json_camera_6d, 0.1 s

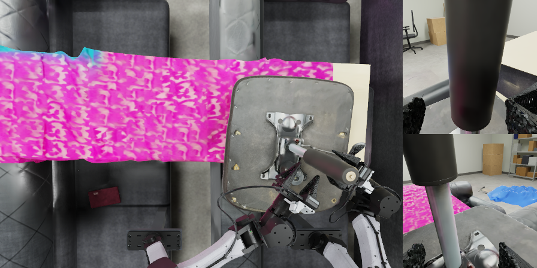R 395 82 985, -82 -57 -8, 57 -82 2, 60. L 293 107 890, 57 -82 0, 81 56 16, 66. Camera 1211, 4 4 -100
{"right": {"position": [0.395, 0.082, 0.985], "rotation": [0.081, 0.030, -0.996, 0.569, -0.822, 0.021], "gripper": 0.060}, "left": {"position": [0.293, 0.107, 0.890], "rotation": [0.132, 0.097, -0.986, 0.809, 0.564, 0.164], "gripper": 0.066}}

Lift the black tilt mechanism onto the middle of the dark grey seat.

{"right": {"position": [0.356, 0.085, 0.980], "rotation": [0.097, 0.117, -0.988, 0.508, -0.860, -0.052], "gripper": 0.060}, "left": {"position": [0.304, 0.096, 0.881], "rotation": [0.081, 0.174, -0.981, 0.810, 0.562, 0.166], "gripper": 0.065}}
